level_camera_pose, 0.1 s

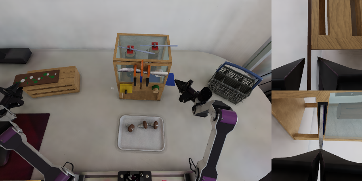R 254 729 516, -63 -1 77, 1 -100 0, 0. L -698 743 489, 15 0 99, 0 100 0, 29. Camera 848, 1 85 52, 100 -1 0
R564682379437499577501400500000 L325686372515500599500600500029

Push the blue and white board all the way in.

R556682379437499578500400499000 L324685365514500599500600500030
